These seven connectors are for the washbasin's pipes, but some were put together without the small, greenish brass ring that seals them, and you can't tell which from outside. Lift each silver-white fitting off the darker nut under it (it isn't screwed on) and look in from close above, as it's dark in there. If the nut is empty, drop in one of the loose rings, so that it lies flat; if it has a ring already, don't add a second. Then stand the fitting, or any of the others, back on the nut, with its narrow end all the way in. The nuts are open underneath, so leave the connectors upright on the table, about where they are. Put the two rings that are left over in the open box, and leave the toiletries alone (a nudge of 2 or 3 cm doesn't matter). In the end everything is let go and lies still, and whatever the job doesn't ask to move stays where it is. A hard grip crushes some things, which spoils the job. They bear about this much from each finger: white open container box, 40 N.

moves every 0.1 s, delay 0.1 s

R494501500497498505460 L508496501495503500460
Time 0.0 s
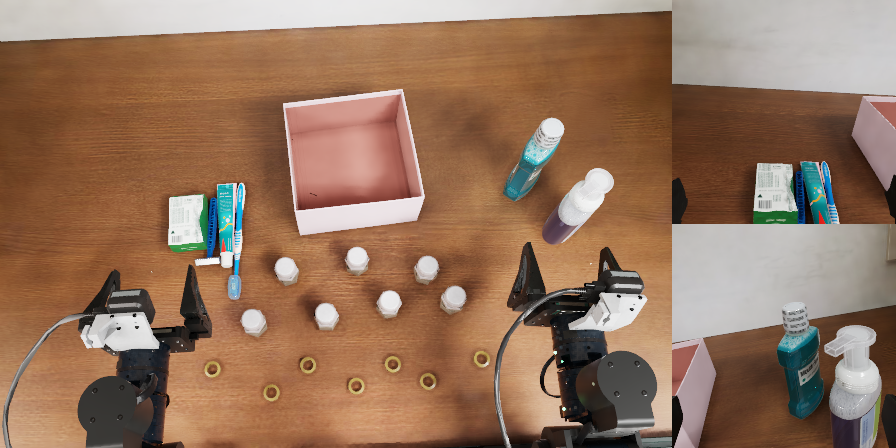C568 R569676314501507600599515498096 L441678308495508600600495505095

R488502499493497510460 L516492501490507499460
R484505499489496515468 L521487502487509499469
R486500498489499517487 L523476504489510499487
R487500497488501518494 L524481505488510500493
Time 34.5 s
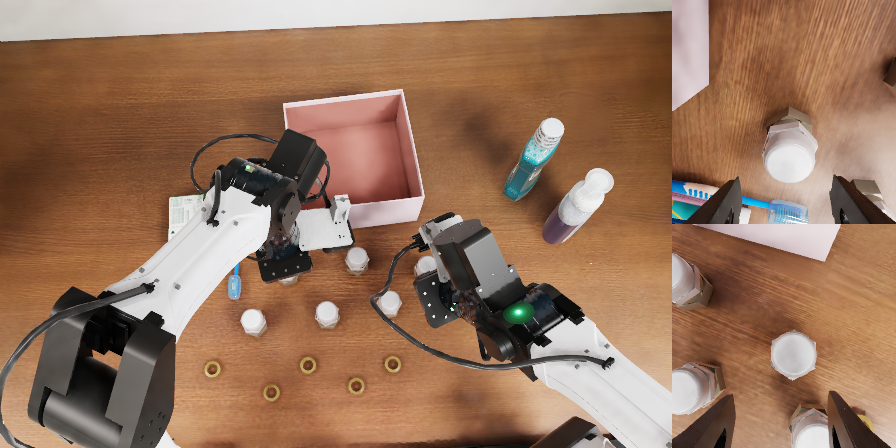C568 R532704314479587545591500542044 L480706320502600506526505403043

L492510497498503502500
L492509498498502501500
L493507499
L494505500
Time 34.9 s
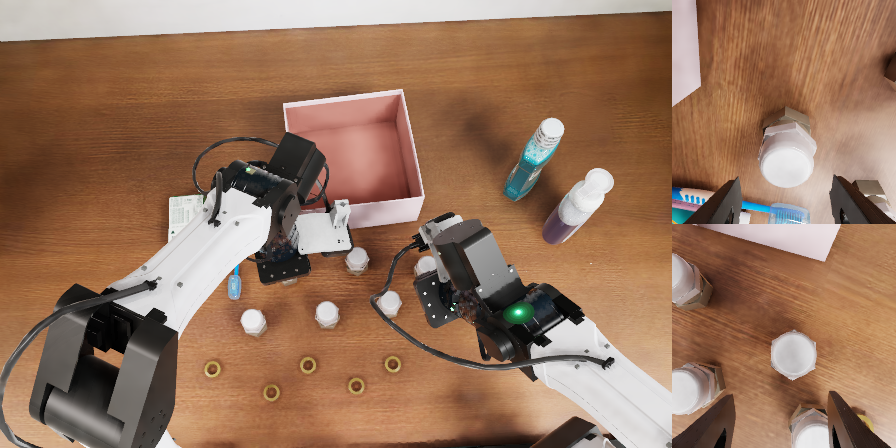C568 R532704314479587545591500542044 L479708320502600504524504403043

L495504500
L495504500
L496503499
L498502499
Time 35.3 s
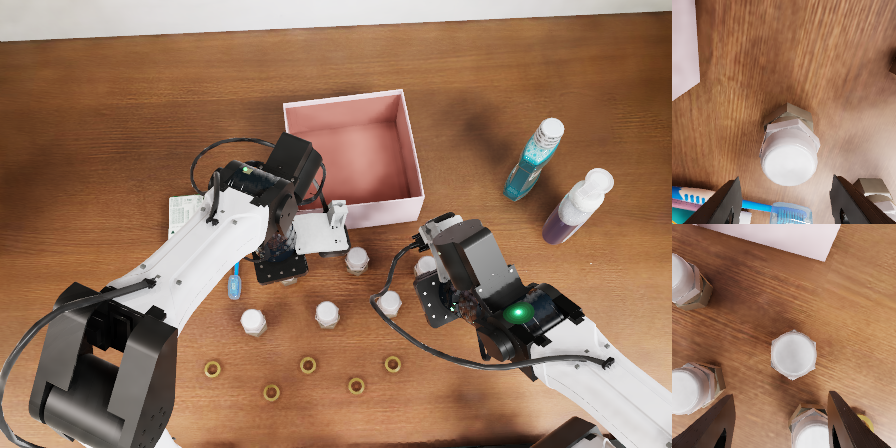C568 R532704314479587545591500542044 L478709320501600504523503403043

hold
hold
hold
R496501494501497500500 L501506500499500501500
R492501488501493500500 L502512500498501501500
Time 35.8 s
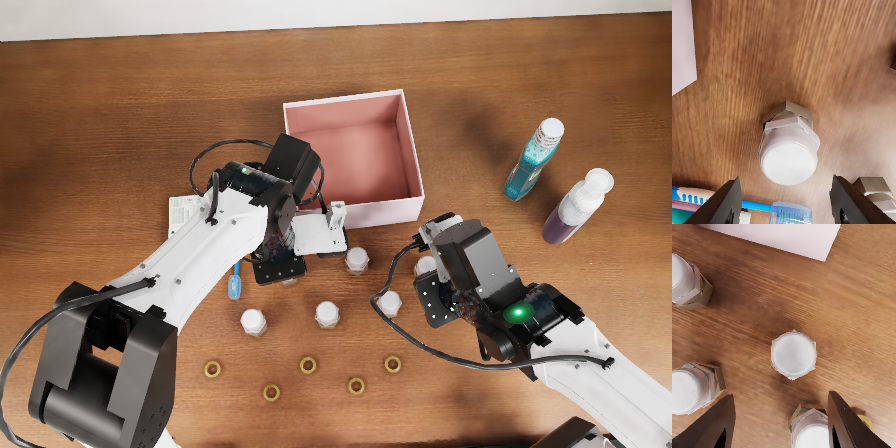C568 R532704314479587545591500542044 L478709320501600504523503403043

R488502478501489501500 L501516499497501502500
R486504469501486500500 L501517498496501502500
R485509460500483499500 L501510499497500501500
R484511456500481499500 L501505499
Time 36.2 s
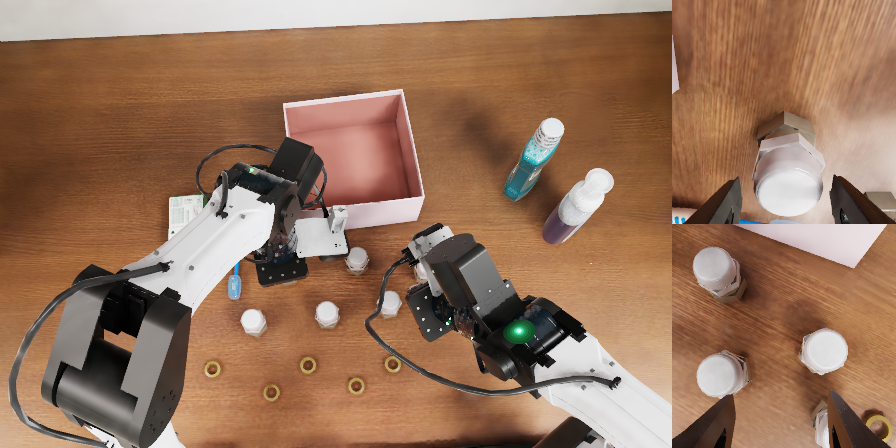C568 R526702307472585545584500554044 L477715319500600499523499403043

R489511465499485499500 L502500500
R489514465499485499500 L502498501
R489517464499484499500 L502498501
R491517467499486499500 L502498501
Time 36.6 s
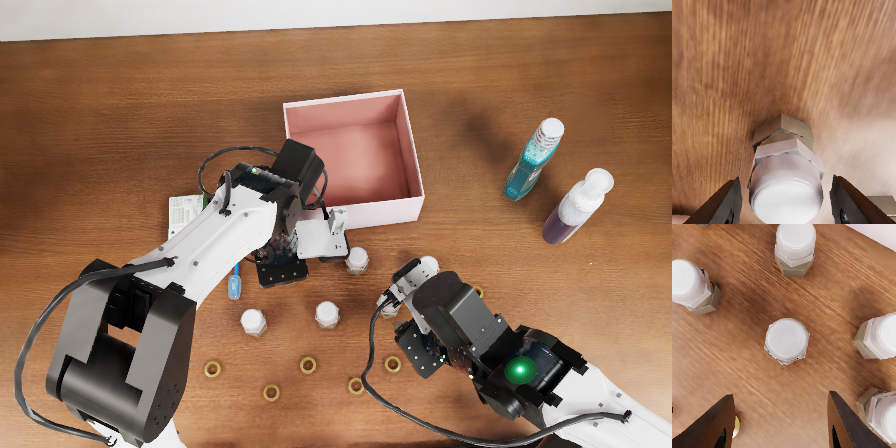C568 R521704296464584540574500568044 L477715319499600499523499403043

R493520474500487500500 L502498501
R494522479500489500500 L502498501
R496525480500489499500 L502498501
R498523482499490499500 L502499501
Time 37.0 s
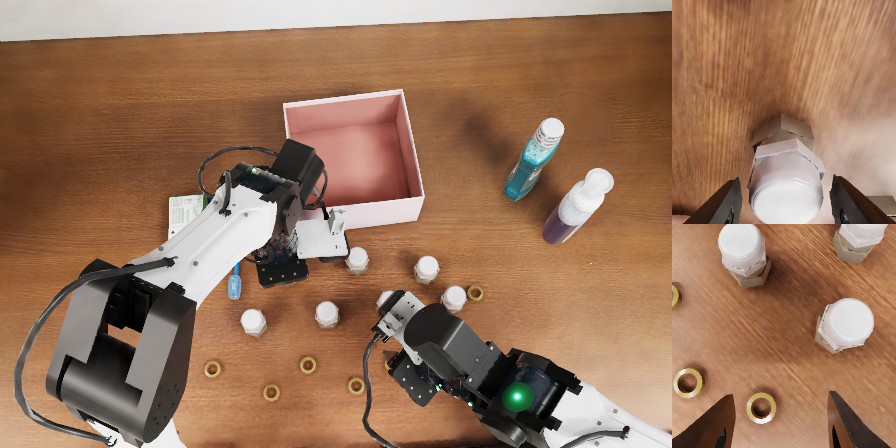C568 R517708290458583536565500576044 L477715319499600499523499403043

R500519486499492499500 L502499501
R502518490499494498500 L502499501
R502518492499495498500 L501499501
R503520493498496498500 L501498501
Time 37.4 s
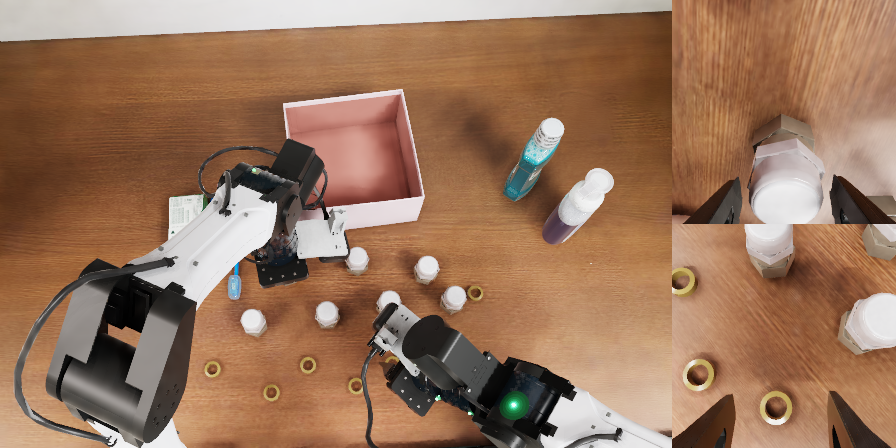C568 R516710288455582535561500579044 L477715319499600499523499403043

R504520493498496498500
R505520493498496498500 L501499501
R505519493498496498500 L501499501
R505517493498497498500 L501499501
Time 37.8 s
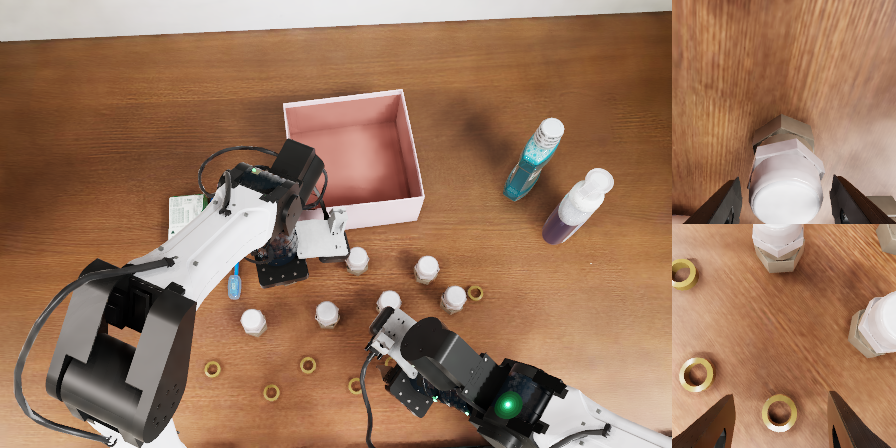C568 R516713287454583533558500581044 L477715319500600499523499403043

R506514494499498498500
R506511495
R506510495
R506510495
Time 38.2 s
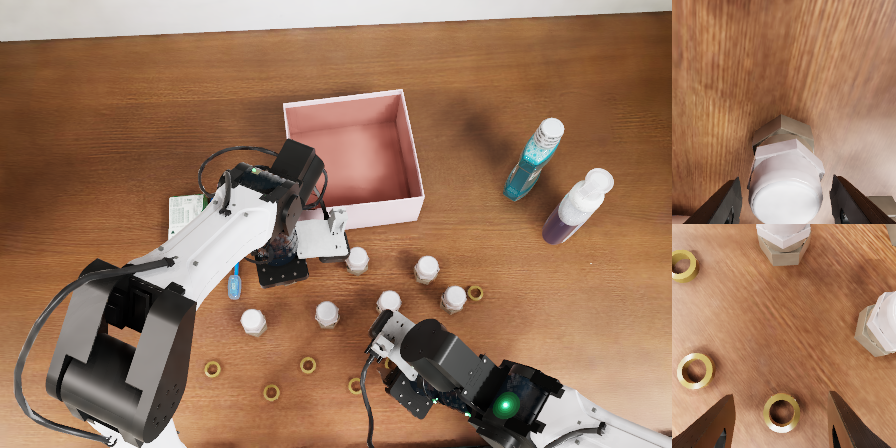C568 R516714287454583533557500582044 L477715319500600499523499403043

R506510495
R504507496
R501503498
hold
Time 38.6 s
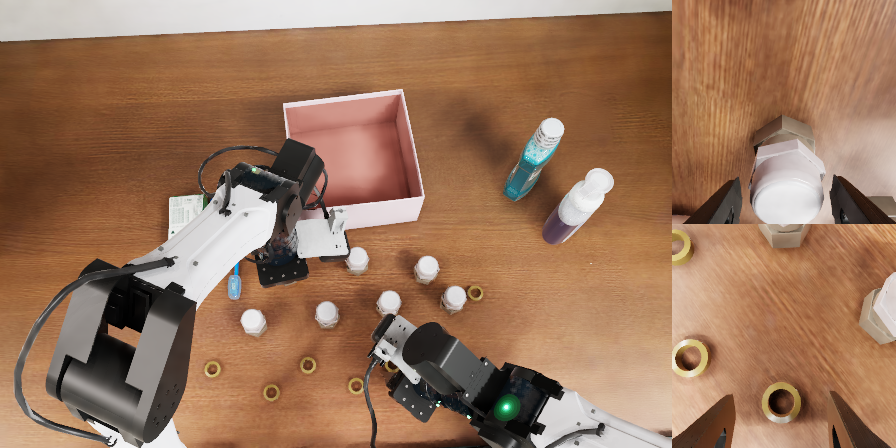C568 R517717286455584532557499582044 L478715319500600499523499403043

hold
hold
hold
R500505499498499499500 L500499500500500500476
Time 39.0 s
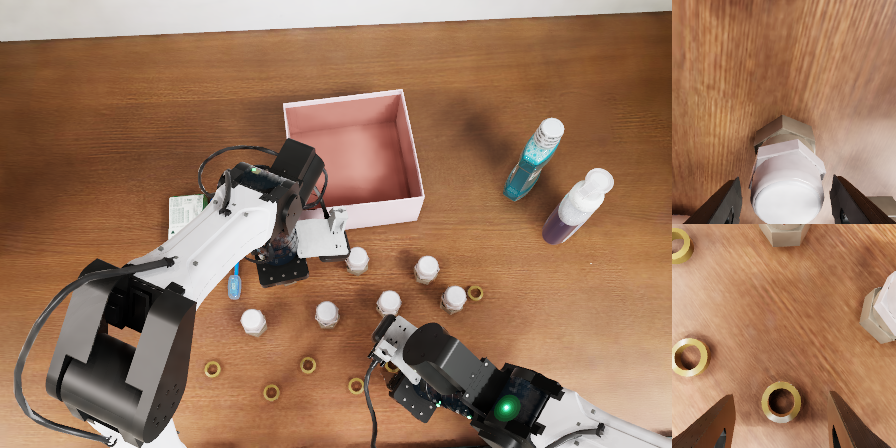C568 R517717286455584532557499582044 L478715319500600499523499403043

R501509498497499497500 L500499500500500500476
R501514498496499496500 L500499500500500500487
R501514499497500496500 L499500501501500501489
R501509500498500497500 L500497501501500500489
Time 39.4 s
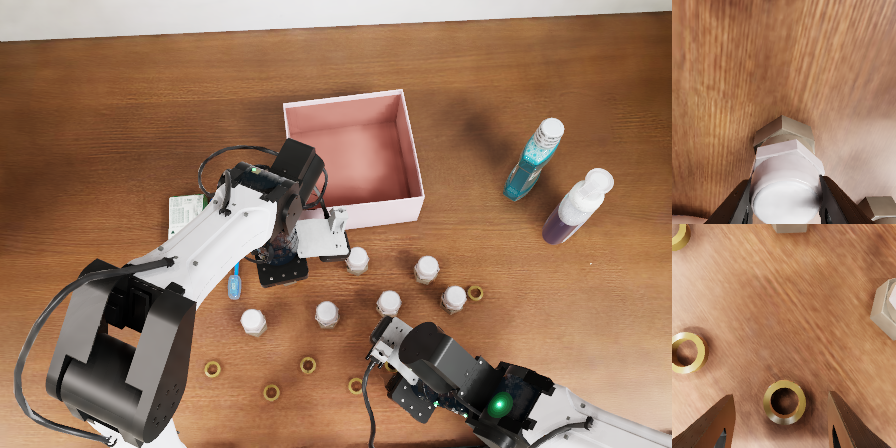C568 R517720285457586529556500583044 L478715319500600499523499403031

R502505500 L499494501502500500489
R501502500 L499489501503500499490
L500484501504500499490
L500477501506500498490
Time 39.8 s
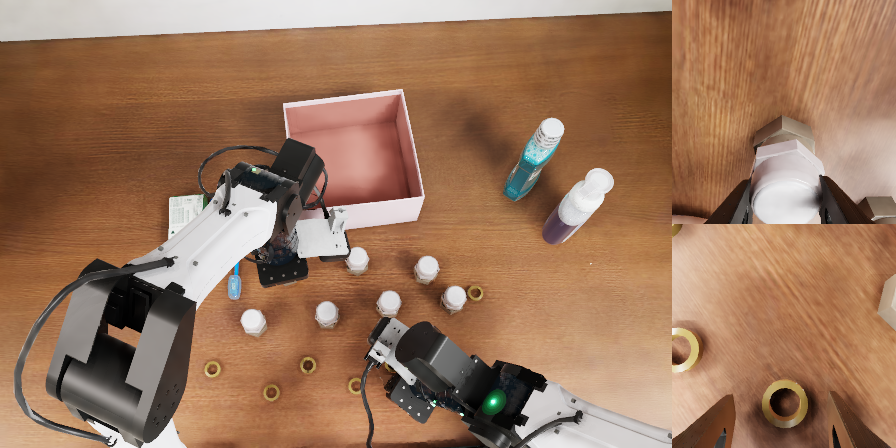C568 R517721285459587528556500583044 L478715319500600499523499403031

L499471501507500498490
L492472498505498498490
L486476497503497500490
L484481497502496500490
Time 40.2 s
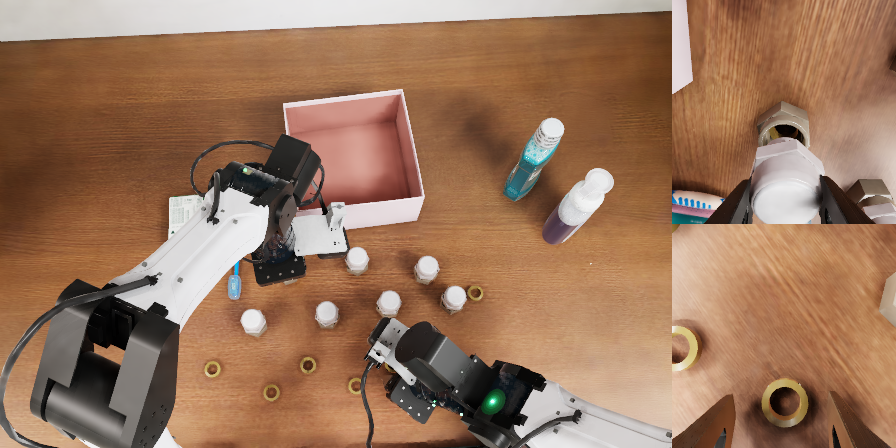C568 R518722285459587528556500583044 L477708319501600503523503403031

L485485499501496500490
L486487499501496500490
L488488499501497500490
L488488499502497500490
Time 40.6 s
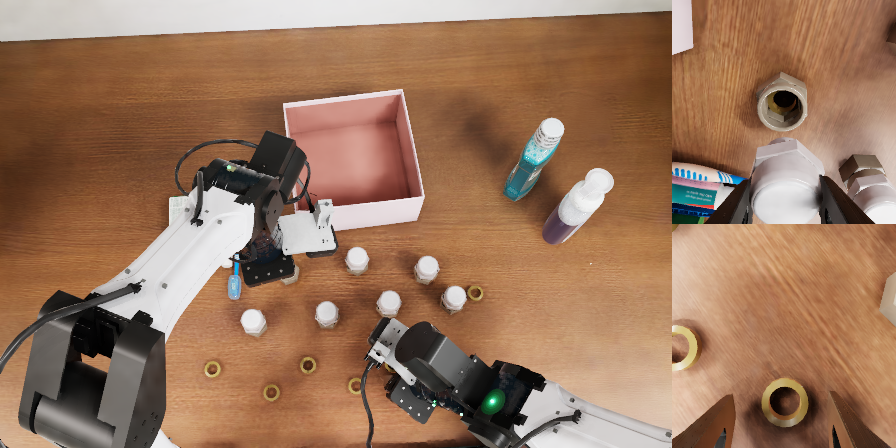C568 R518722285459587528556500583044 L473707318501600501527501404031

L489488499502497500490
L488489499501497500490
L488491498500497500490
L490491499
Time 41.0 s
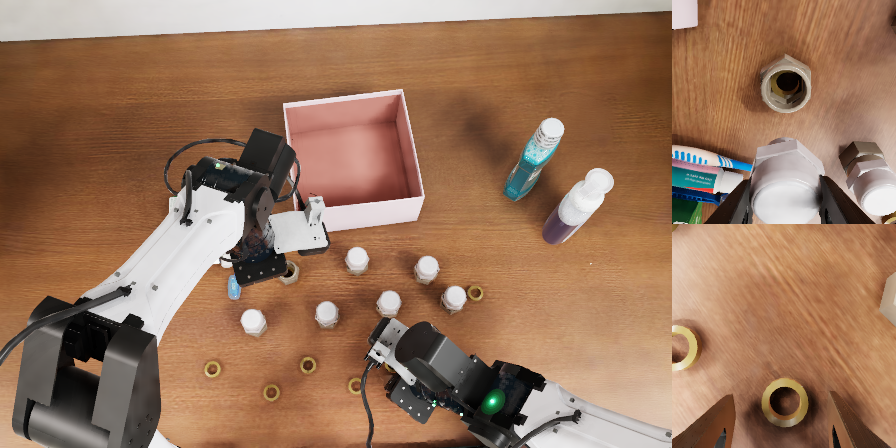C568 R518722285459587528556500583044 L470706317500600500531500405031

L494491500
L496491500
L497491500
L497491500
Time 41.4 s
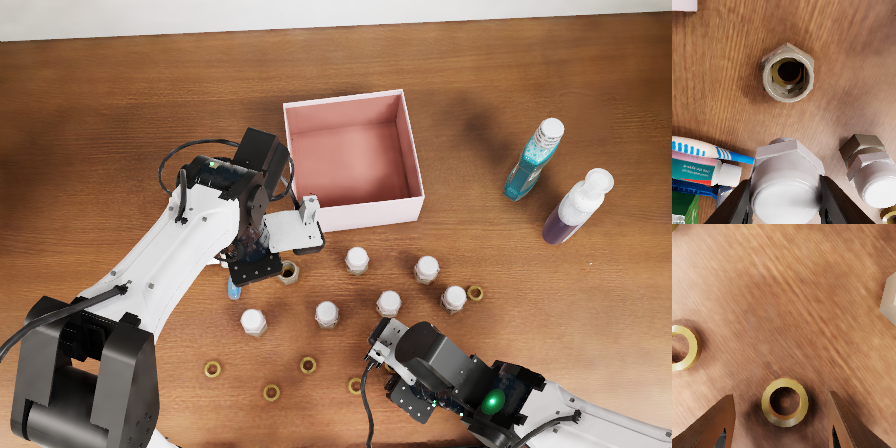C568 R518722285459587528556500583044 L469705317500600500532500405031

L498493500
L499496500
hold
hold
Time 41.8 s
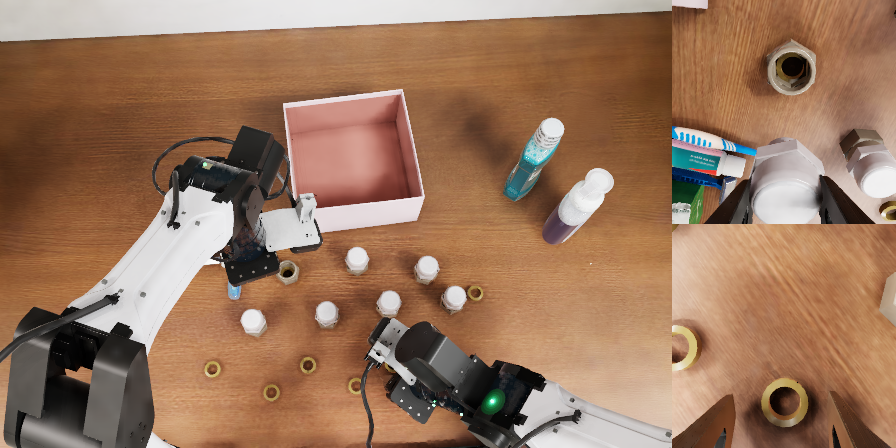C568 R518722285459587528556500583044 L469703317501600502532501405031

hold
R499500501500500500467 L504501500501501500490
R499500501500500500467 L509503501501503500490
R499499500500500500483 L519508501501506500490
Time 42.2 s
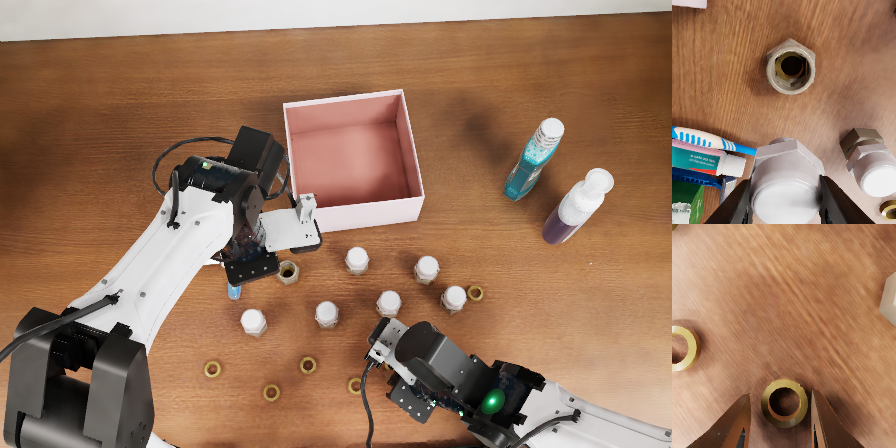C568 R517722285459587528556499583020 L469703317501600502532501405031

R500499499500500500492 L527513502501509500490
R496489502500500501492 L528520503500509501490
R493478504501500502492 L521527502497507502490
R490463505502503504490 L512524500496504502490
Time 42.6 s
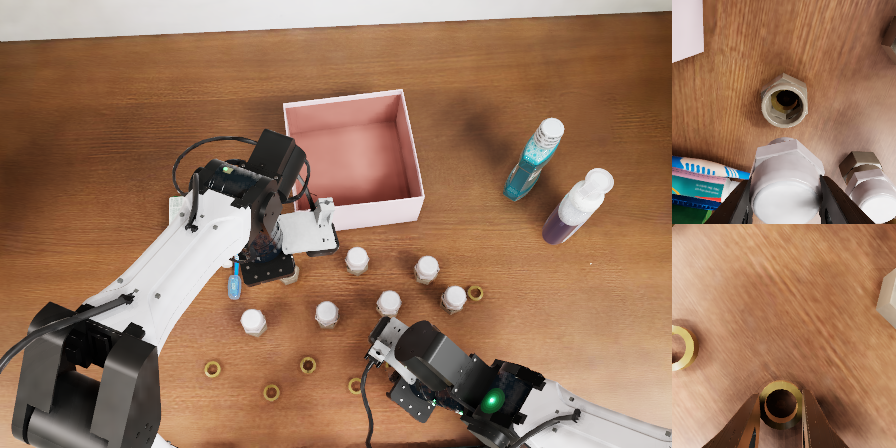C568 R518721285461588527556499583020 L475706318501600503525503403031

R487452508504506506490 L507517500497502502490
R488460508504506506490 L505510500
R492466512503508505490 L506510500
R497472514502509502490 L506510500
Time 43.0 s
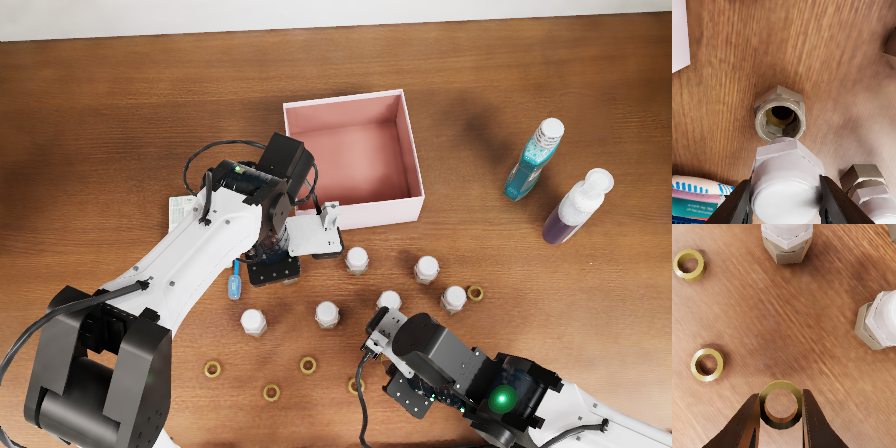C568 R516710286459586529559501581020 L476708318501600502524502403031

R497471516502510502490 L506510500
R497472516503509503490 L504508499
R499478514502508502490 L501504500
R501487513501507501490
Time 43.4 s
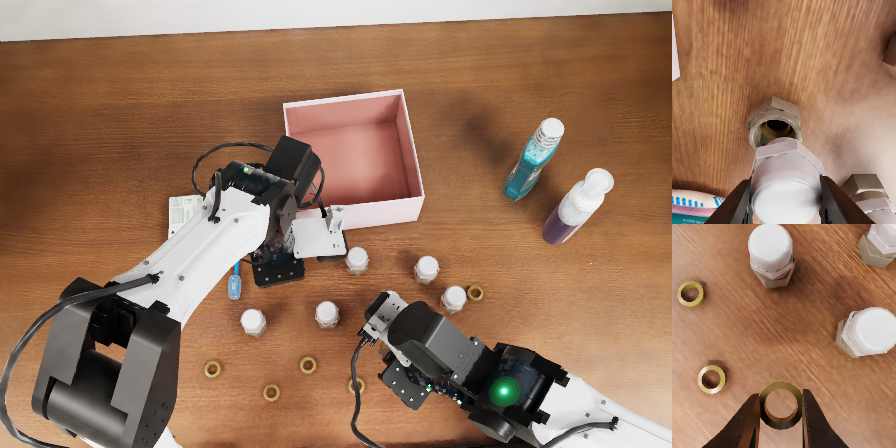C568 R515704289460586532564501577019 L477710318500600500522500403031

R501493512501507500490
R502498511501506499490
R502498512501506499490
R502498513501505500490
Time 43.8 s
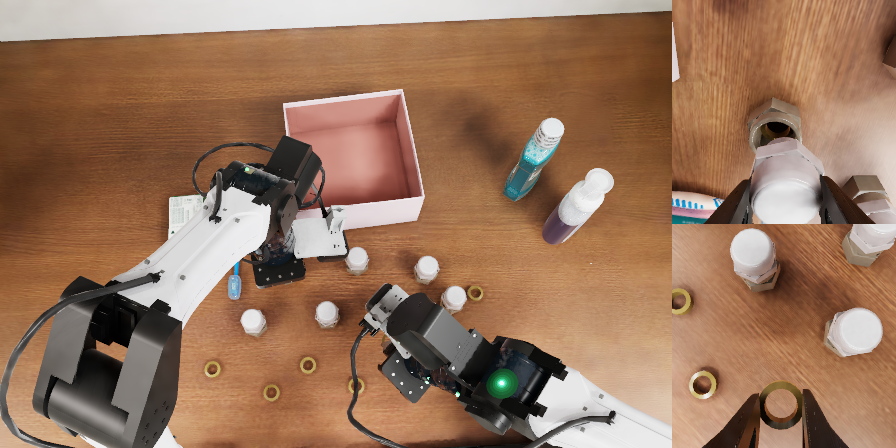C568 R516705291463587532567501574019 L477710318500600501522500403031

R501497513501505500490
R499495510502504501490
R497493508502502501490
R496491507503502502490
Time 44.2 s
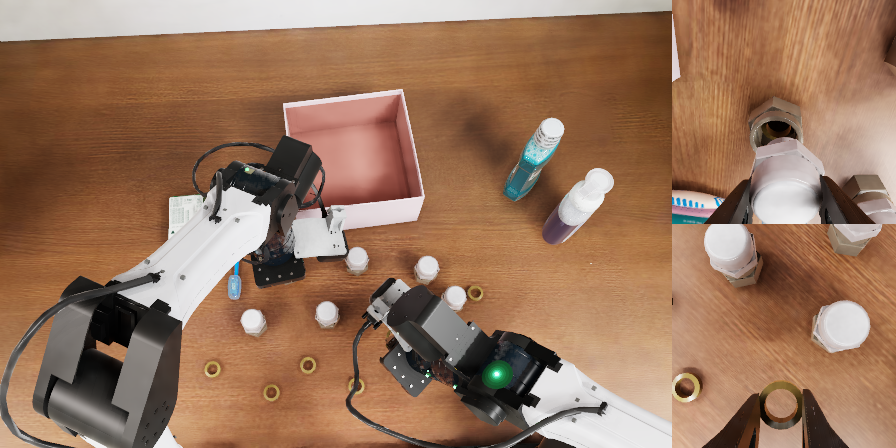C568 R517706293466588532569501572019 L477710318500600501522501403031

R496491507503502502490
R496491507503502502490
R496491507503502502490
R497493506502502502490
R499496504
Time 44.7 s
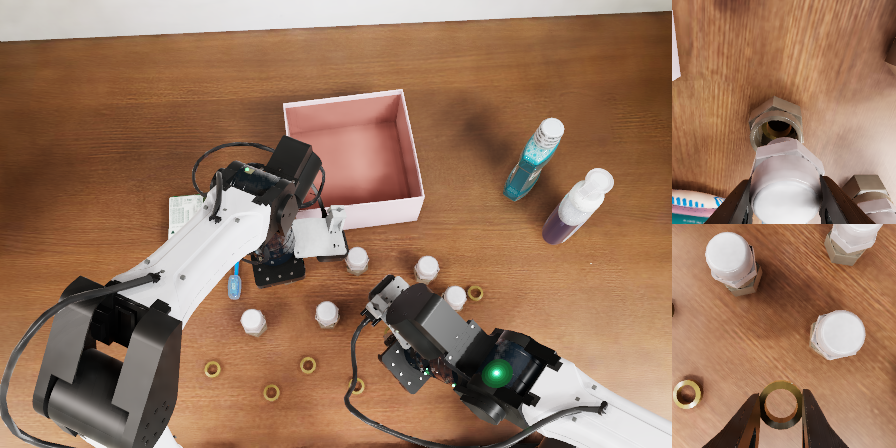C568 R516704294465587534570500571019 L477710318500600501523501403031

R500498502
hold
hold
hold
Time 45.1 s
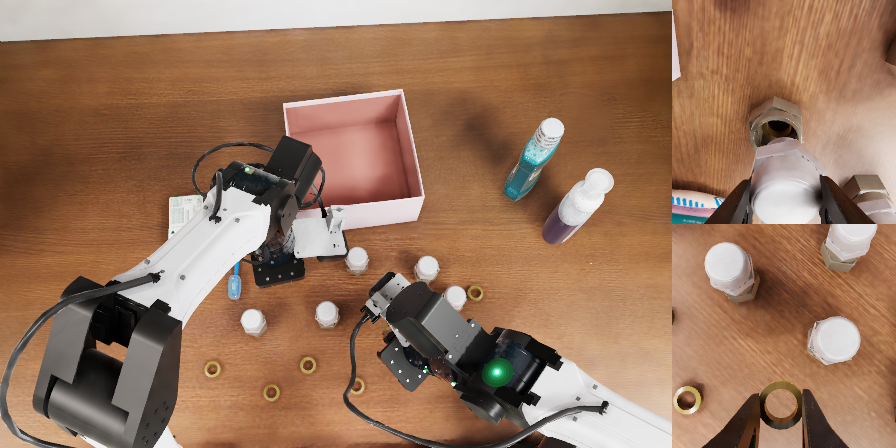C568 R516704294465587535571501571019 L477710318500600501523501403031

hold
L501502502
L502505503
L502506503500506500490
L501505502500512500490
L501504501500518500490
L500505500500521501490
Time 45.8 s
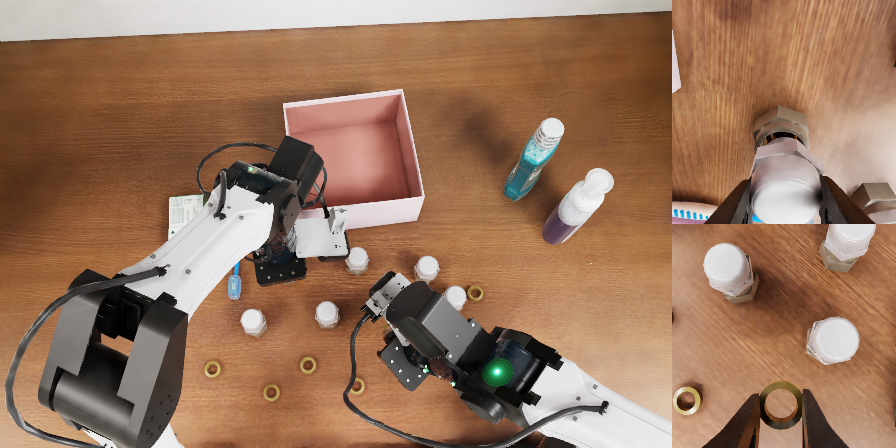C568 R516704294465587535571501571019 L478712319500600501516501401031

L500505500499522501490
L500506499499523501490
L500506499499523501490
L500506500499524501490
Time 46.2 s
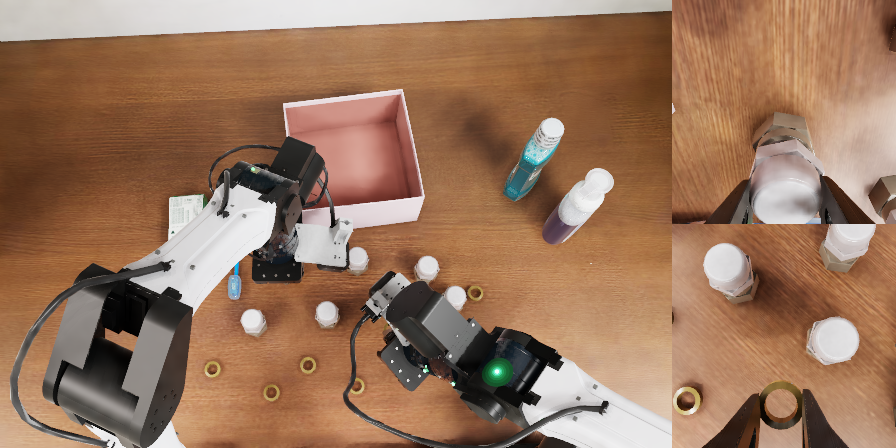C568 R516704294465587535571501571019 L478714320500600501496501400031

L500505499499518501490
L500503499500512500490
L500501499500507500490
L499500499500504500490
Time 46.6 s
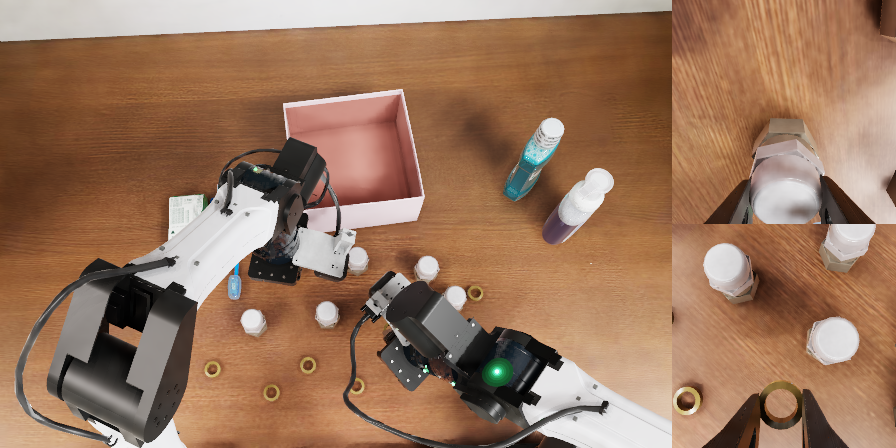C568 R516704294465587535571501571019 L478715320499600500484500401031

L499500499500503500490
hold
hold
hold
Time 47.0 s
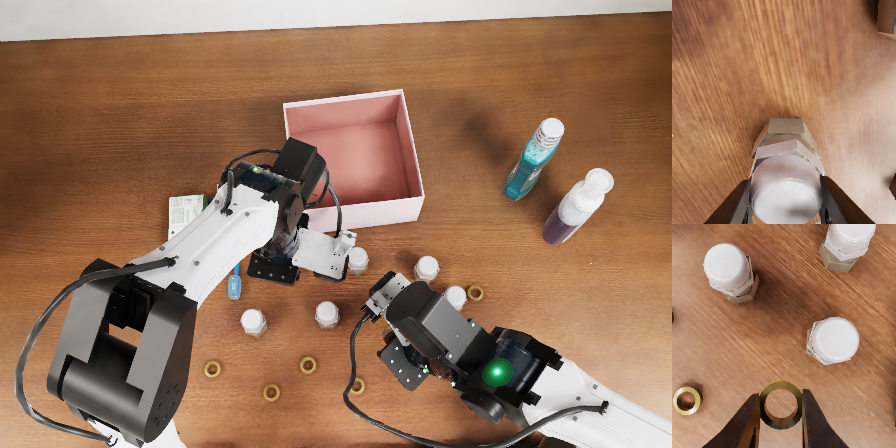C568 R516704294465587535571501571019 L478715320499600500482500402031

hold
hold
hold
hold
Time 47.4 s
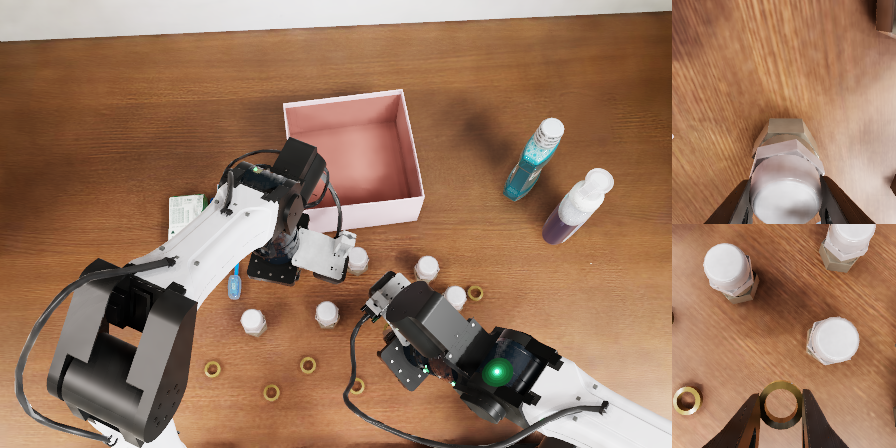C568 R516704294465587535571501571019 L478715320499600500481500402031

hold
L500501498499500500514
L500501498499500500513
L500500498500500500510
L500500498
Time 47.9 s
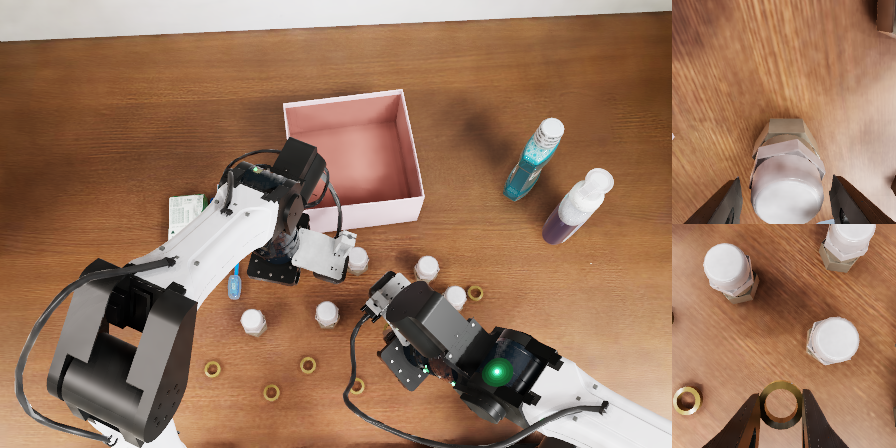C568 R516704294465587535571501571019 L478715320499600500481500402042

L499501498
L499500498
L499496498
L500493499501500499500
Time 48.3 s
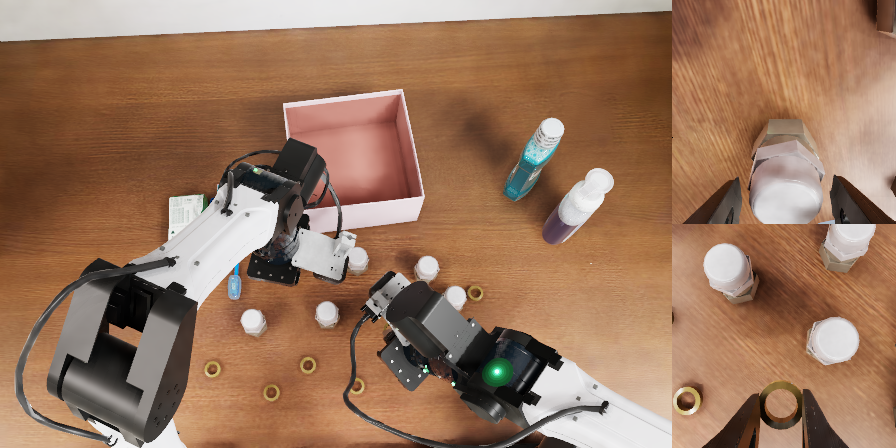C568 R516704294465587535571501571019 L478715320499600500481500402043

L500487500503500498500
L500481500504500498500
L501476503504492497500
L502474505503485497500
L498481498501479497500
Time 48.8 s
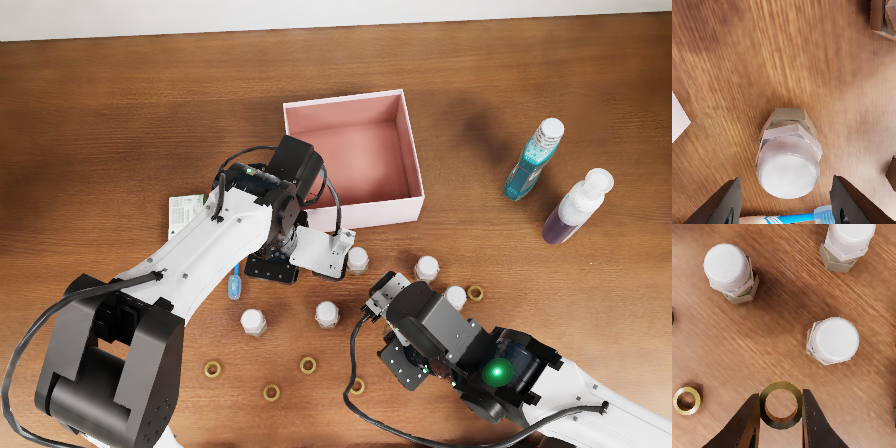C568 R516704294465587535571501571019 L478710319500600503484503401043

L495486493500475498500
L493489489500473498500
L491495484499472498500
L489498483498472498500
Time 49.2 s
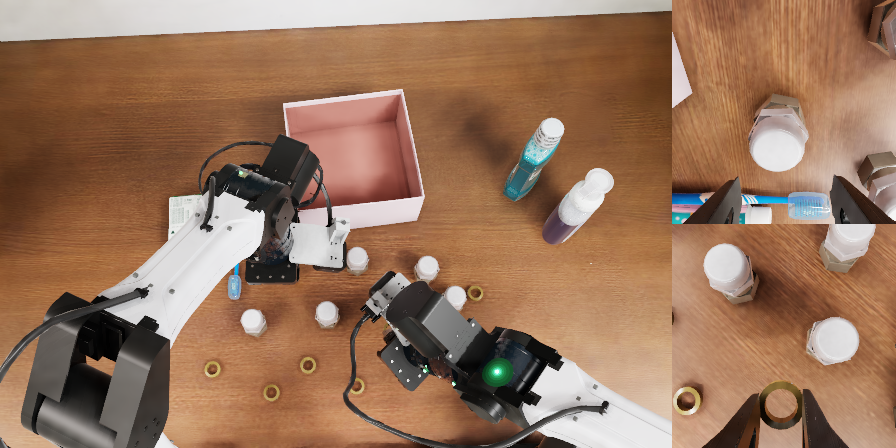C568 R516704294465587535571501571019 L476707317501600505507505400043

L489498485498472498500
L490497486499471497500
L489498487499471497500
L488498486499470497500
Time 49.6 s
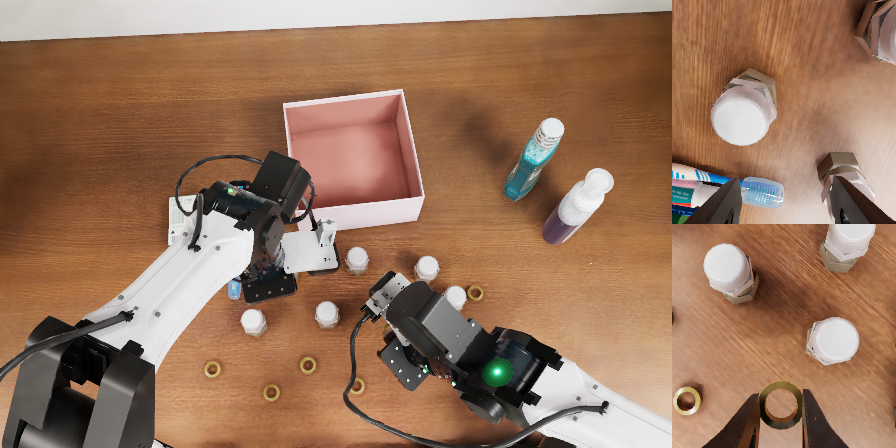C568 R516704294465587535571501571019 L474707311501600504531503405043

L489498487500471497500
L490498487500471497500
L490498488500471497500
L490499489500470497500
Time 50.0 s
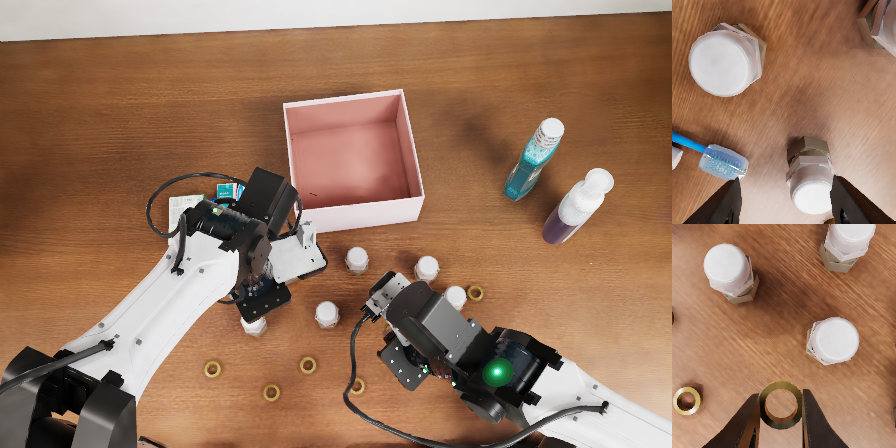C568 R516704294465587535571501571020 L470706306501600504554503416043

L490499489501470497500
L491499490501472497500
L492499491501475497500
L493499493500478497500
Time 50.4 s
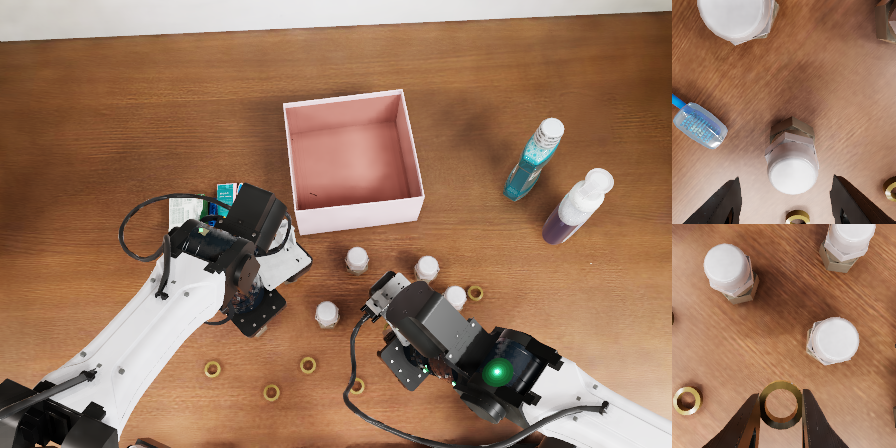C568 R516704294465587535571501571020 L468706302501600505573503431043

L494499496500484498500
L496502498500487498500
L496505498500489499500
L496507498500490499500
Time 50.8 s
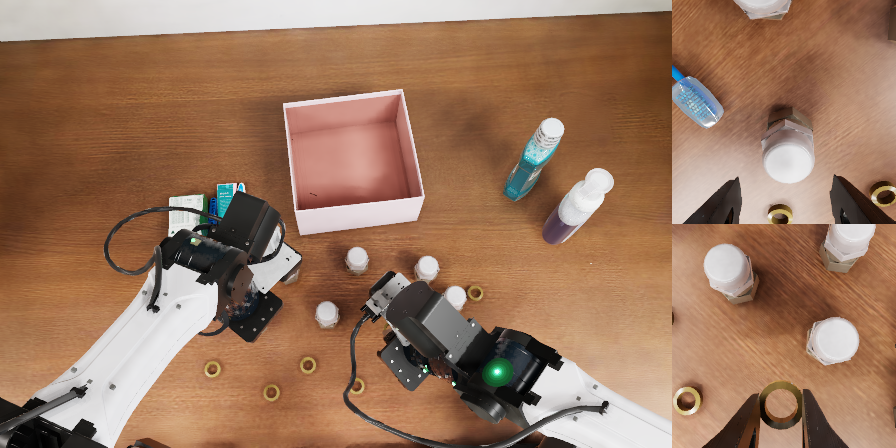C568 R516704294465587535571501571020 L467707300502600506580502440043

L496506498500491499500
L496503499500493499500
L497501500500494499500
L498500502501495499500
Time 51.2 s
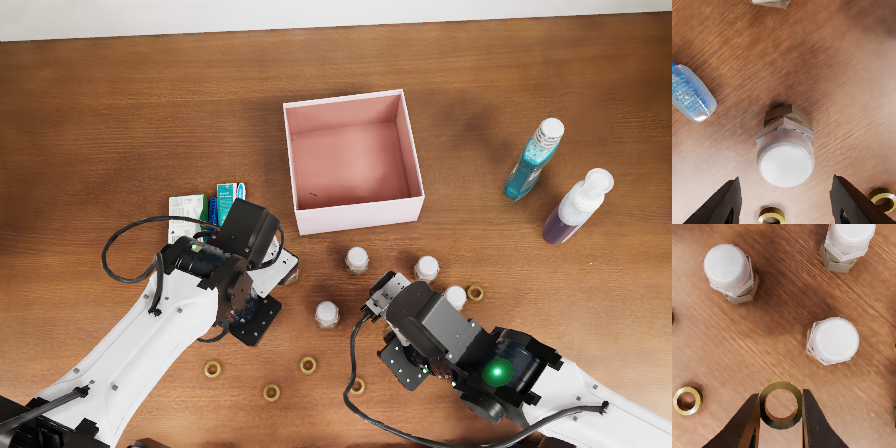C568 R516704294465587535571501571020 L466709299502600506583502444043

L498499502501496499500
L498499501500496499500
L498499501500497499500
L498500501
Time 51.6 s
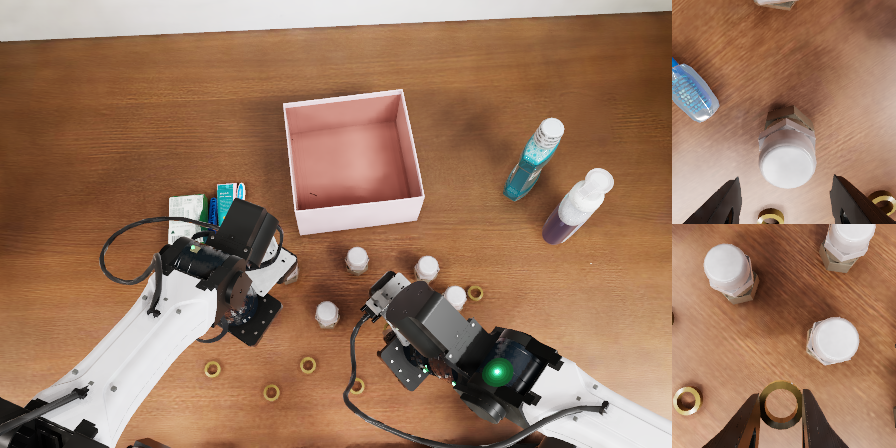C568 R516704294465587535571501571020 L466709300502600506584502446043

hold
hold
hold
hold
